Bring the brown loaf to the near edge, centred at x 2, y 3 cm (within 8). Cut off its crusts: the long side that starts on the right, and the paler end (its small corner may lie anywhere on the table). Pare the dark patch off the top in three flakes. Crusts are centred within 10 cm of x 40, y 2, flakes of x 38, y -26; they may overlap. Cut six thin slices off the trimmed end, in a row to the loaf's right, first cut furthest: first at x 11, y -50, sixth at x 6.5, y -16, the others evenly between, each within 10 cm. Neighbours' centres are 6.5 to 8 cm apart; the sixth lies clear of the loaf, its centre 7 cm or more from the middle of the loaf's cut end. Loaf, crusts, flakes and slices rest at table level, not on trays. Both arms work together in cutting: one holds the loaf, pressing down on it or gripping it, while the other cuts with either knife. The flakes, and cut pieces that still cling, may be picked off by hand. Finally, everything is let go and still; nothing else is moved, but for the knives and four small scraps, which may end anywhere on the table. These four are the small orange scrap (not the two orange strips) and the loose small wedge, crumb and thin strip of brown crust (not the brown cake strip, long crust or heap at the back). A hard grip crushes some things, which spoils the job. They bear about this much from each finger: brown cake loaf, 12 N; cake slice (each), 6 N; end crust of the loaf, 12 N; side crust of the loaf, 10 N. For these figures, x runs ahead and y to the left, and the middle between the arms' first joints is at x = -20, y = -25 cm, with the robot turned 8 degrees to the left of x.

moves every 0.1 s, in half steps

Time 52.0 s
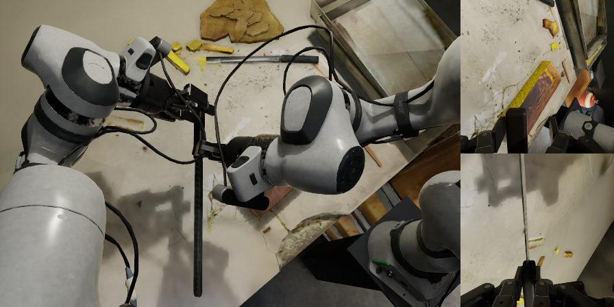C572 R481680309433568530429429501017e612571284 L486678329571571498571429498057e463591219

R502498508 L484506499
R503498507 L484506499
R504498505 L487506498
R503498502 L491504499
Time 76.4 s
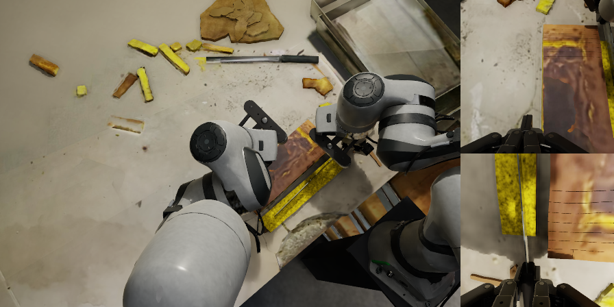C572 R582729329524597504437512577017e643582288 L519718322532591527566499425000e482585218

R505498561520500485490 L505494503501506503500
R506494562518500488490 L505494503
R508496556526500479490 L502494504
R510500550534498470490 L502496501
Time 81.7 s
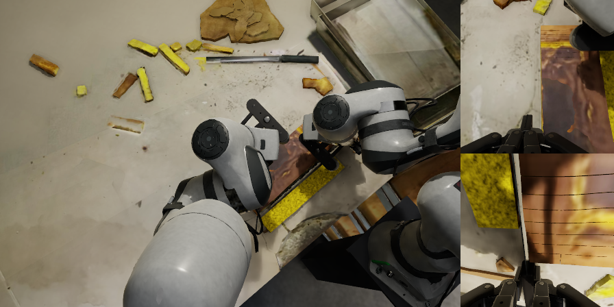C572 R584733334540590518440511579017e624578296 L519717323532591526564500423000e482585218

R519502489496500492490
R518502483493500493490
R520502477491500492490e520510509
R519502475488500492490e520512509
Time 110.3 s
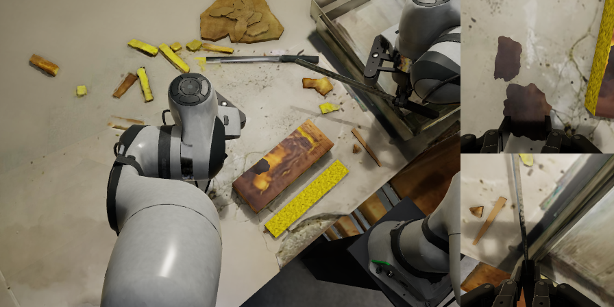C572 R611705349527596489538499592017e652582270 L481716320500600502574501433045e483585218

L438526553
L438536553
L438540553
L442562550
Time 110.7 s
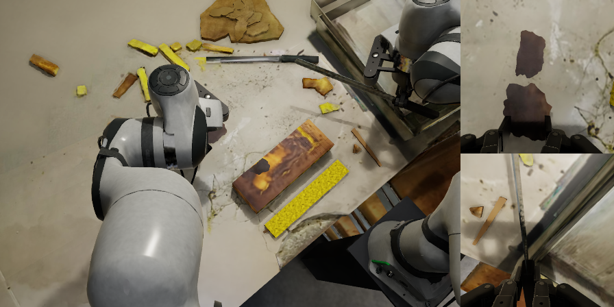C572 R611705349527596489538499592017e652582270 L472719325500600502574501433045e479590223

L449578548
L465572537
L475570534
L482566531
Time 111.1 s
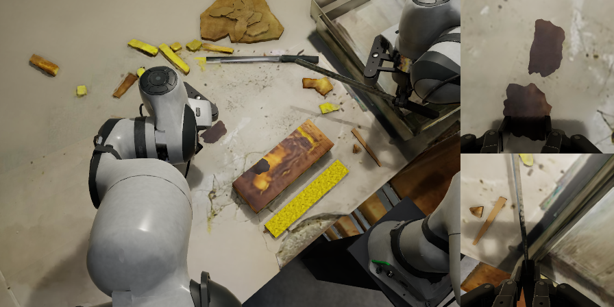C572 R611705349527596489538499592017e652582270 L467728328501600500574500433045e477596228

L487558527
L490552522
L492538519
L492524519
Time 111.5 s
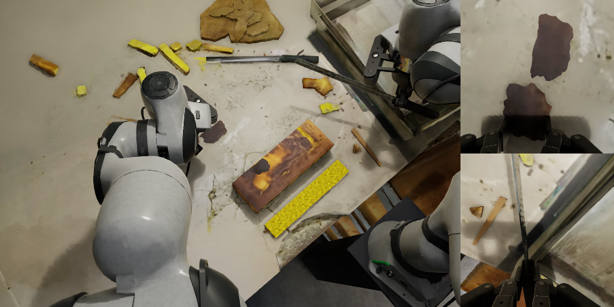C572 R611705349527596489538499592017e652582270 L467733329501600500575499433045e476600231

L492516516499502502514
L492512516499502502511
L493512514499500502511
L494512513
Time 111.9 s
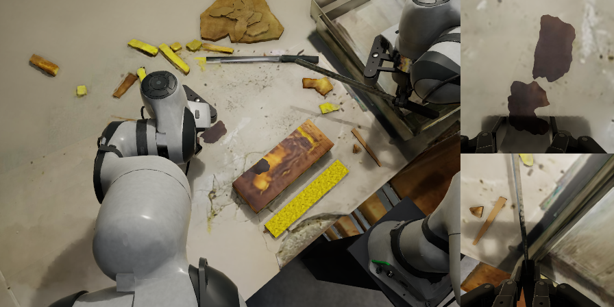C572 R611705349527596489538499592017e652582270 L466733330501600500574500433056e476600231

L495514511
L496512507
L498508503
hold
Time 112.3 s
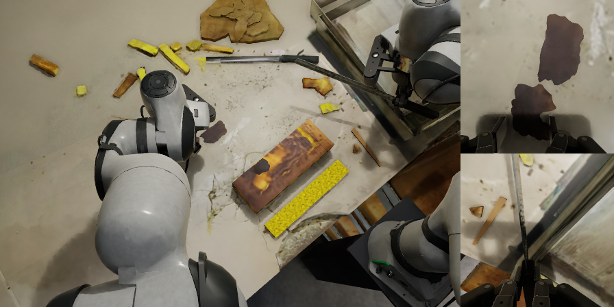C572 R611705349527596489538499592017e652582270 L466736331501600500574500433056e476603233

L501496498
L502494497
L502494497
L502496497
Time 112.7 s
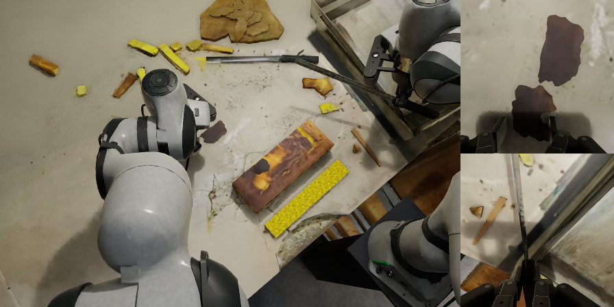C572 R611705349527596489538499592017e652582270 L466736332500600500574500433056e476603233

L502470497
L503444495
L522420486500500500481
L542404477500500500481
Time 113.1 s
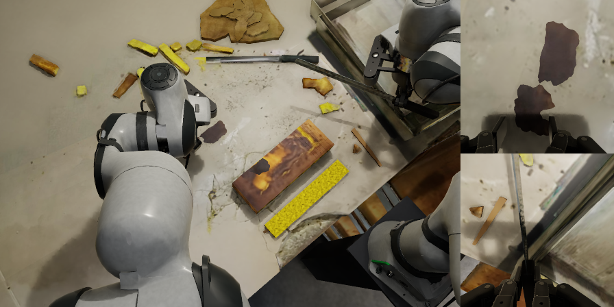C572 R611705349527596489538499592017e652582270 L466731332500600499574500433055e477601232

L564412466500500500481
L580428453
L580446445
L583462440
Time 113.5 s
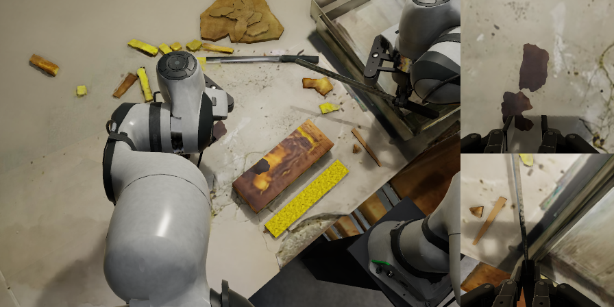C572 R611705349527596489538499592017e652582270 L478719330500600500573500431037e482593226

L584470439500498500500
L581476441
L582484442502502501500
L581490444502506501500
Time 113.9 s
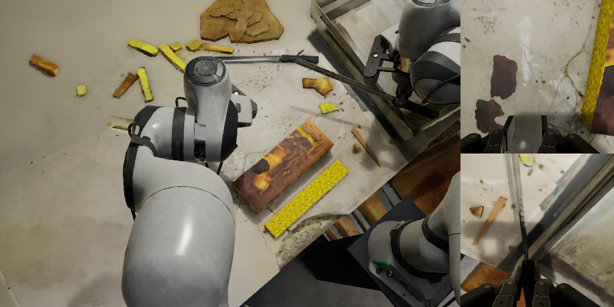C572 R611705349527596489538499592017e652582270 L491716324501600498572498430037e486589222

L578494449503508502500
L578498449503508502500
L577498450505508503500
L570498453505506503500
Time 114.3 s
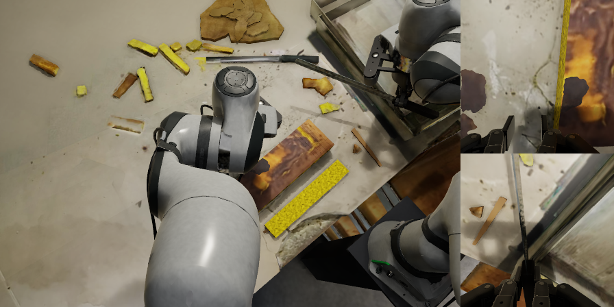C572 R611705349527596489538499592017e652582270 L504717318502600497568497427037e489587219

L546496464504504505500
L536496468506504506500
L528496473506504506500
L525496473507504504500
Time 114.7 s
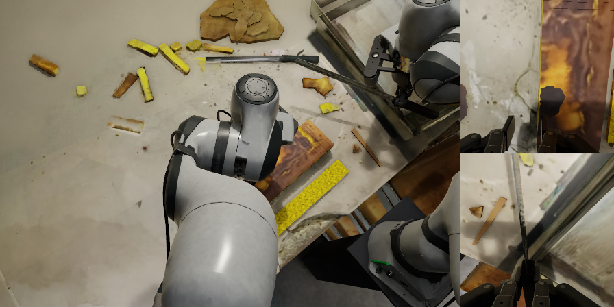C572 R611705349527596489538499592017e652582270 L512717315502600497566496425037e491586218

L524496475507504504500
L518496476506502506500
L514494478506502506500
L513494480506502506500
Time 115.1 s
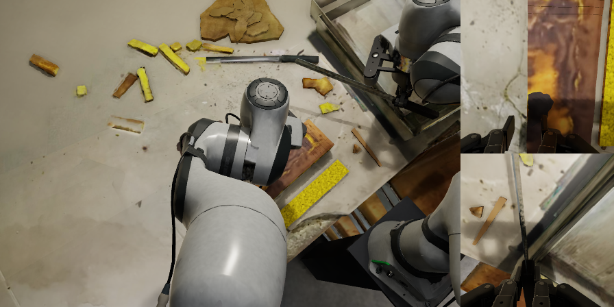C572 R611705349527596489538499592017e652582270 L516717313502600497565496424037e492586218

L511494481507502504500
L511494481507502504500
L507494483507502504500
L503492485506500506500
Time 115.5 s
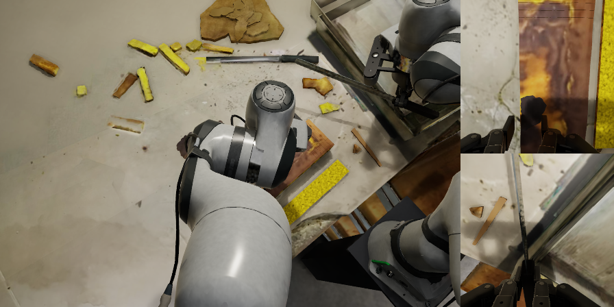C572 R611705349527596489538499592017e652582270 L519718312502600497564496423037e493586217

L499492487506500506500
L496492488506500506500
L493492488506500506500
L493492488506500506500
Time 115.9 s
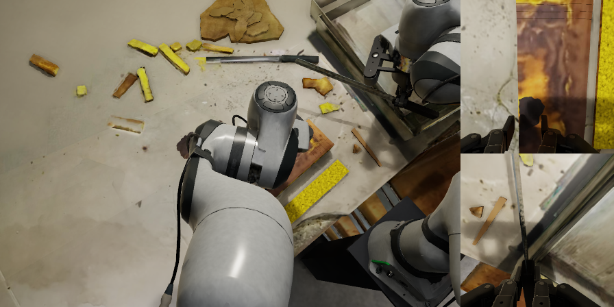C572 R611705349527596489538499592017e652582270 L519718312502600497564496423037e493585217

L493492488506500506500
L495492489505500503500
L497494491
L494496494
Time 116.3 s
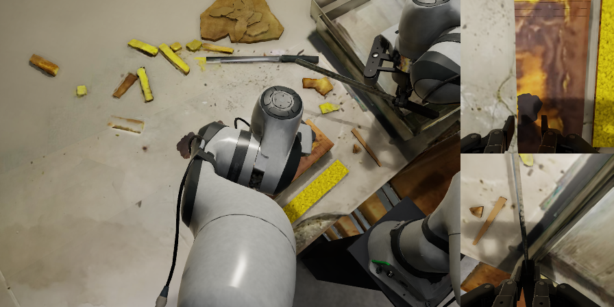C572 R611705349527596489538499592017e652582270 L519717310499600499564500423037e493584215

L494500498
L495502504
L497504505
L501504506
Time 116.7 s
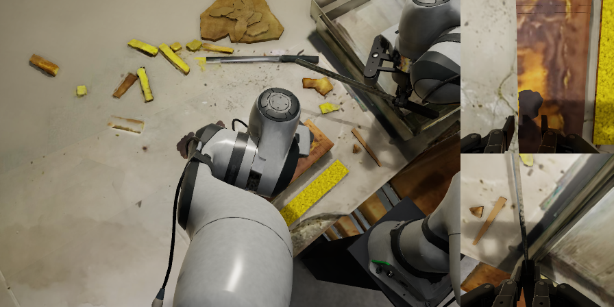C572 R611705349527596489538499592017e652582270 L518716310500600499564500423037e492583215

L502504504
L504504505
L502504504
L502504504
L502504504
L502504504
L502504504
L502504504
L501502506
L501502506
L501500506
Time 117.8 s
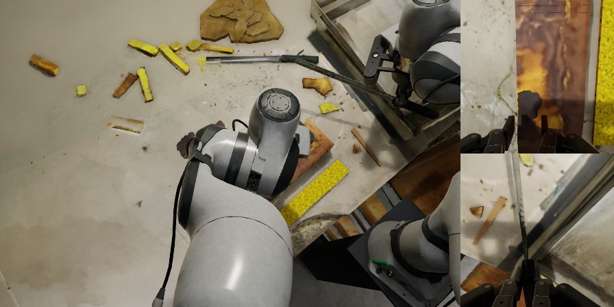C572 R611705349527596489538499592017e652582270 L518717310500600499564500423037e492584215

L501500506
hold
hold
hold
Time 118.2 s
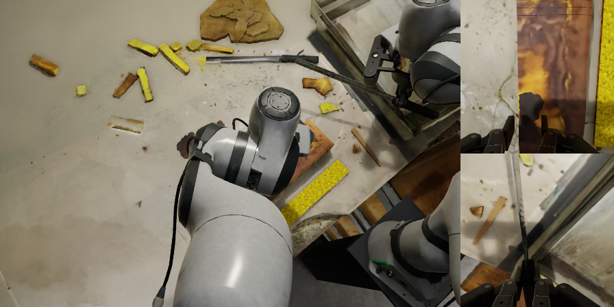C572 R611705349527596489538499592017e652582270 L518717311500600500564500423037e492584215

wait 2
L498516496
L497534498
L495544497
L496550499
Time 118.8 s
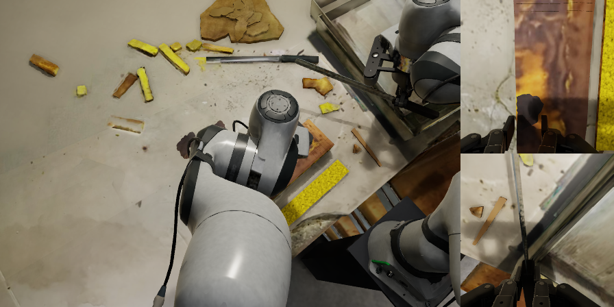C572 R611705349527596489538499592017e652582270 L518720310500600499564499423037e493585217

L494542501
L493534503
L493518503
L492510504
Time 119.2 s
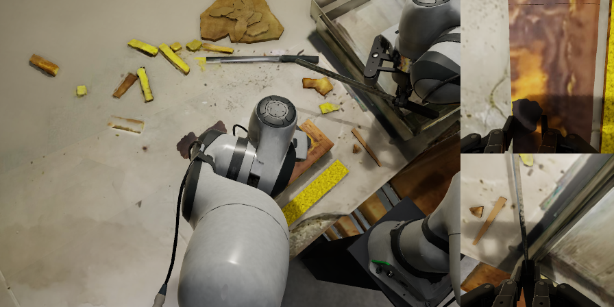C572 R611705349527596489538499592017e652582270 L519725310500600498564499423037e493587219

L492508504
L492508504
L492508504502500501488
L492508504502500501488
L493508503502500501488
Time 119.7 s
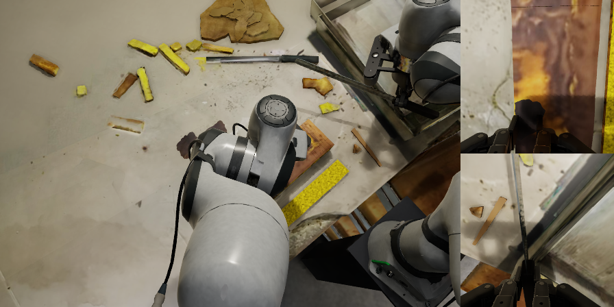C572 R611705349527596489538499592017e652582270 L518725311500600499563499423025e493587219

L492512497
L495510497
L495510497
L495510497
L495510497
L495510497
L495510497
L495510497
L495510497
L495502497
L495496497
L495484497
L495474497
L495454497
L495436497
L493438496
L494444494
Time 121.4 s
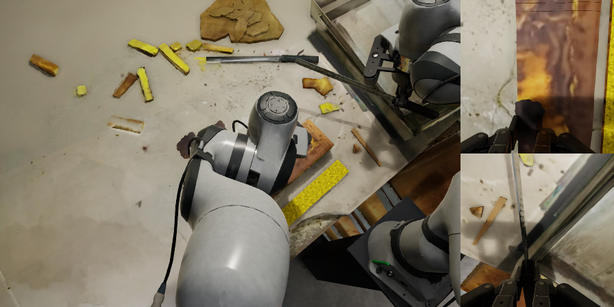C572 R611705349527596489538499592017e652582270 L518721312500600500564500423025e493586218

L495458489
L498470484
L499476483
L500478486
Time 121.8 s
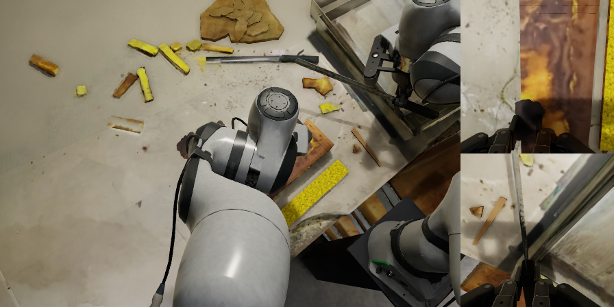C572 R611705349527596489538499592017e652582270 L517718312499600500564500423025e492585217

L502484487
L502490489
L502498489
L503502492
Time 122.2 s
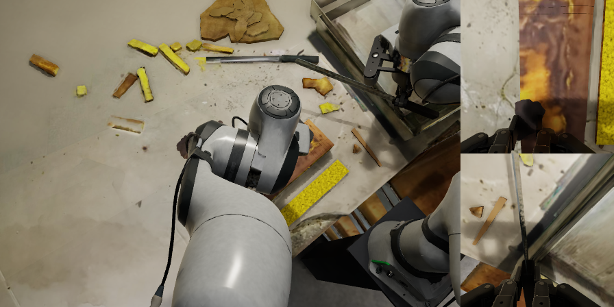C572 R611705349527596489538499592017e652582270 L517716311499600499564500423025e492584215

L502504494
L501504498
L502502501
L503500502
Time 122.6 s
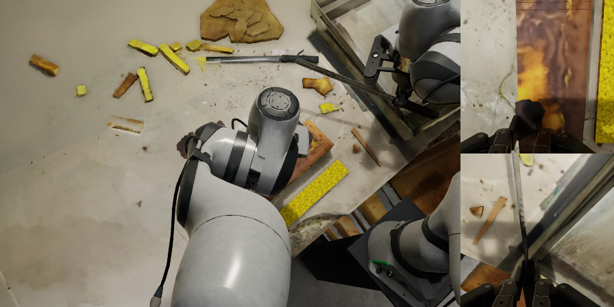C572 R611705349527596489538499592017e652582270 L517717310499600499563500423025e492584215

L505500503
L505500503
L502500504
hold
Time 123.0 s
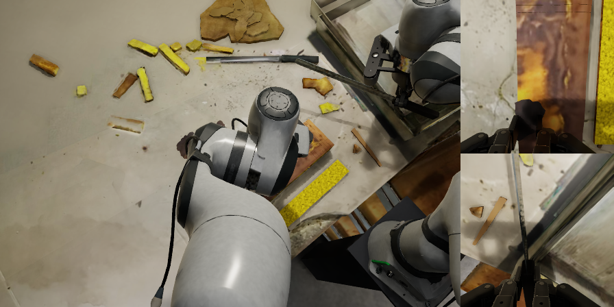C572 R611705349527596489538499592017e652582270 L518717310500600499564500423025e492584215

hold
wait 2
L477500520
L454500539
L437500554
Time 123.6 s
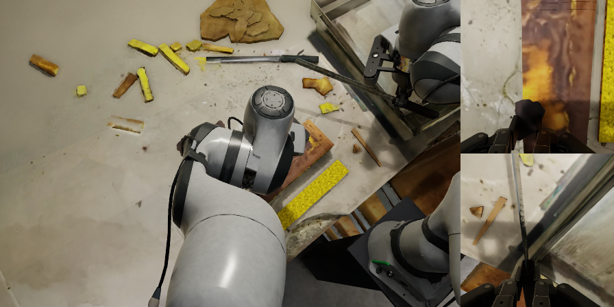C572 R611705349527596489538499592017e652582270 L516716311500600499563500423025e491584215

L429502570
L427508576
L433514578
L435518579
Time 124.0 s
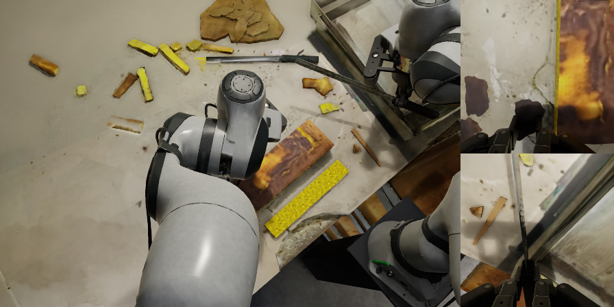C572 R611705349527596489538499592017e652582270 L503714320500600501564501423025e487586218

L435518582
L437518580
L434518581
L431516581
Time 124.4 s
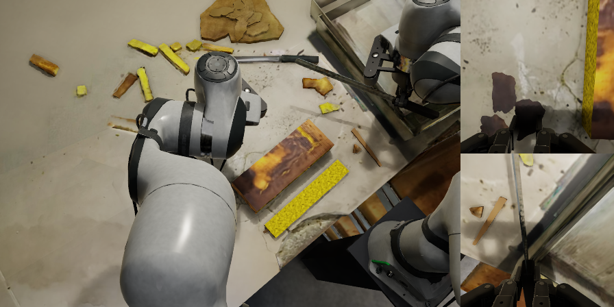C572 R611705349527596489538499592017e652582270 L494715328500600501564501423025e484590223

L432516580
L431520581
L431522581
L432526580
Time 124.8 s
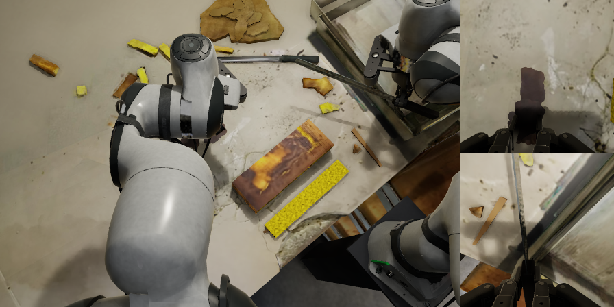C572 R611705349527596489538499592017e652582270 L483715338500600501564501423025e481596229

L434540576
L437554576
L454552561
L463570552
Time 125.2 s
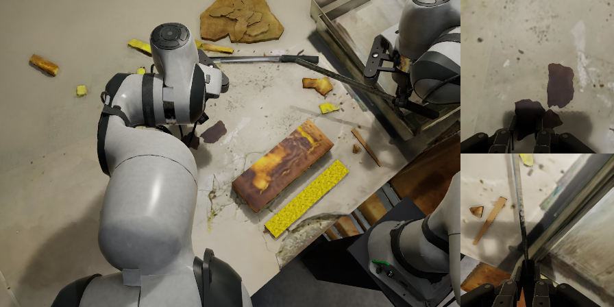C572 R611705349527596489538499592017e652582270 L473719347501600501564500423025e477606235

L469584547
L479570534
L484564528
L487556523
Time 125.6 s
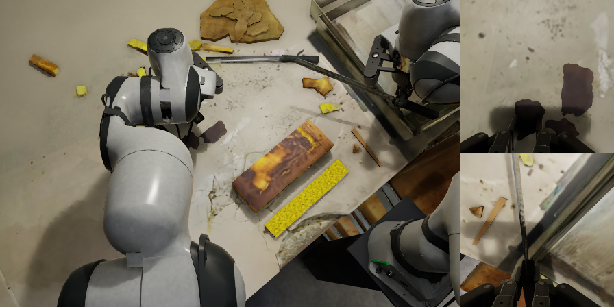C572 R611705349527596489538499592017e652582270 L470727350501600500564500423025e475614239

L489548519
L492546516
L493536514
L494528516
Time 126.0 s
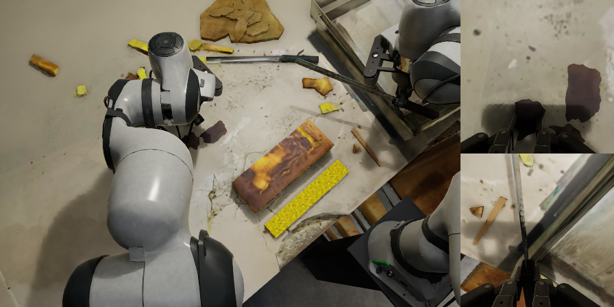C572 R611705349527596489538499592017e652582270 L469732350501600499564499423025e475617241

L494520516499500504533
L494516516499500504533
L494516513499500504533
L494518513499500504520
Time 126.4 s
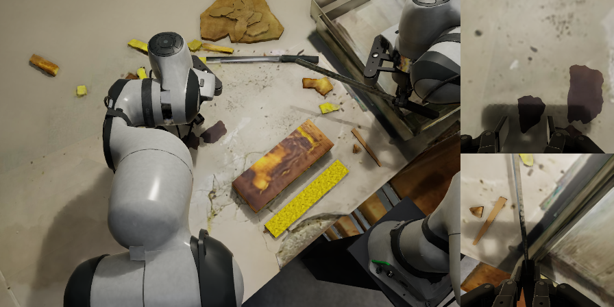C572 R611705349527596489538499592017e652582270 L469733351501600500564499423055e475618241

L495516511499500504507
L497512508
L498506506
L501498503
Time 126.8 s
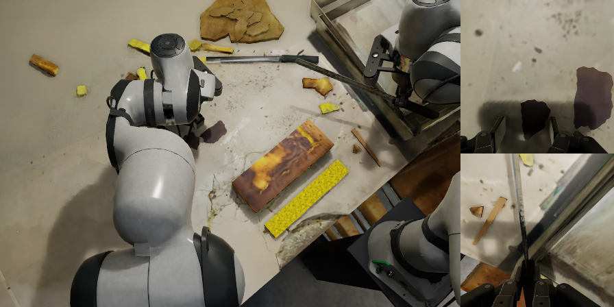C572 R611705349527596489538499592017e652582270 L469735352500600500564500423058e475621242

L498494499
L498494496
L496496495
L497498493
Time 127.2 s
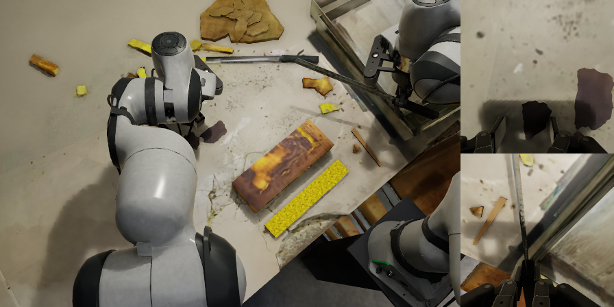C572 R611705349527596489538499592017e652582270 L469735353500600500564500423058e476621242

L499498494
L499498494
L502468494
L503440492
L532420471
L559410451
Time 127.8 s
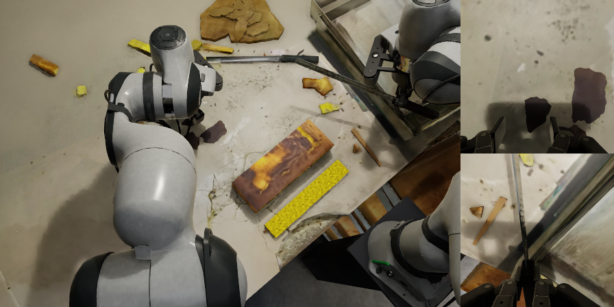C572 R611705349527596489538499592017e652582270 L470728353499600500564501423058e477617241

L583428430
L592446417
L590462413
L561476430
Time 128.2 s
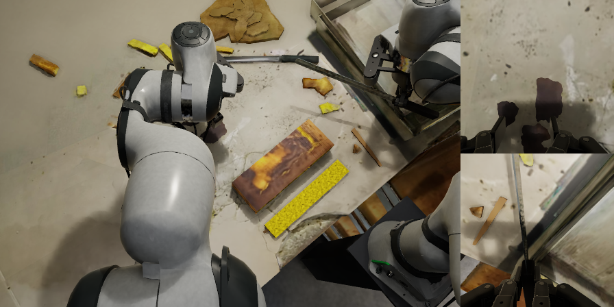C572 R611705349527596489538499592017e652582270 L483720345500600499564499423058e481606236

L556480434
L558480435
L567478432
L557480444
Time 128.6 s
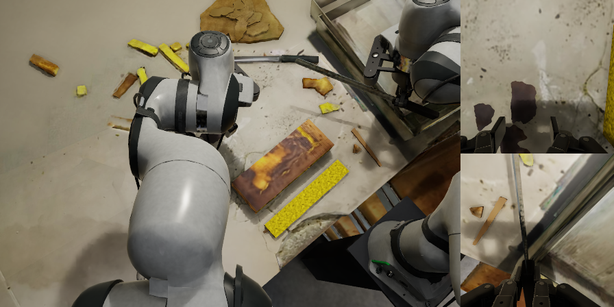C572 R611705349527596489538499592017e652582270 L492718338500600498564498423058e484599231

L560482439
L563486439
L572490433
L557492444
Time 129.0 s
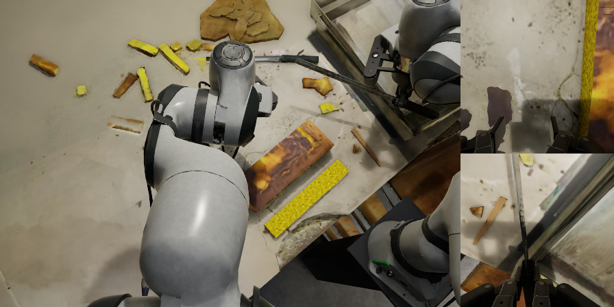C572 R611705349527596489538499592017e652582270 L501716331500600498564498423058e487594227

L559494441
L560498439
L568500435
L554500445
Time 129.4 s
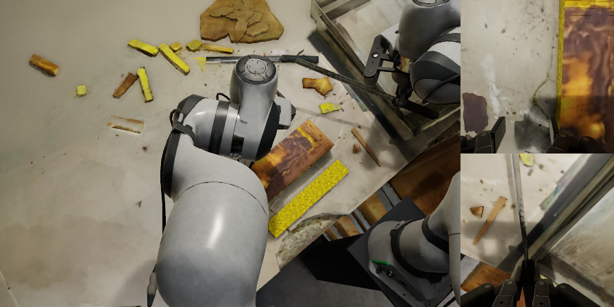C572 R611705349527596489538499592017e652582270 L511717324500600498564498423058e490591224

L558500442
L561500442
L570500436
L555498447
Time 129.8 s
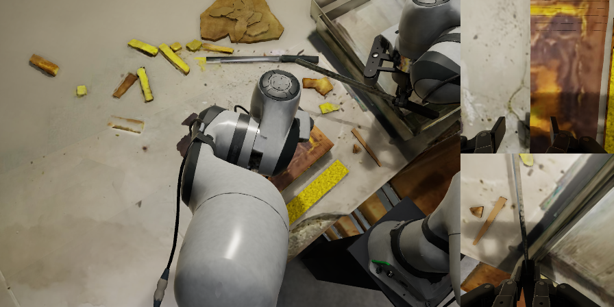C572 R611705349527596489538499592017e652582270 L521718317500600497564498423058e493589221

L557498444
L558498442
L567500436
L553498446
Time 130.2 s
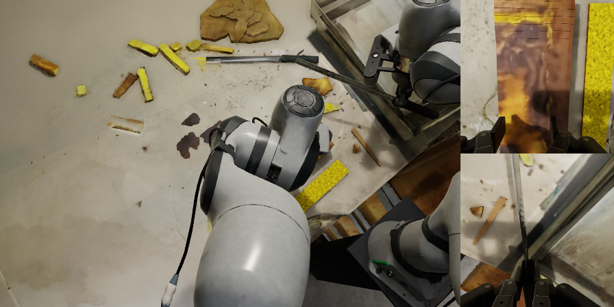C572 R611705349527596489538499592017e652582270 L530719310500600497564498423058e496587219

L556498446504498501500
L558498445
L563500441
L553498449
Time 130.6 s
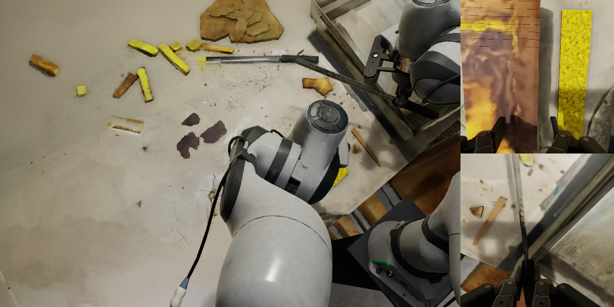C572 R611705349527596489538499592017e652582270 L540720303499600497565498424058e499586217

L548498453
L540496459
L532496463506500499500
L528494466506500499500
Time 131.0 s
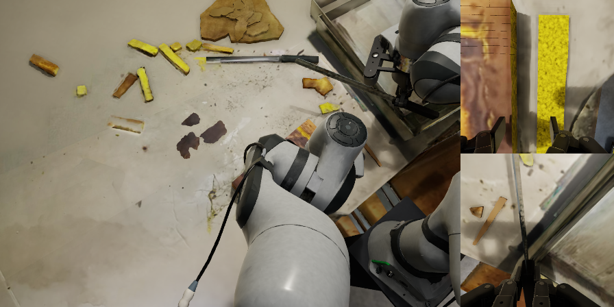C572 R611705349527596489538499592017e652582270 L546721298499600497565498424058e501585215

L523494470
L519494475
L517492478
L516492480
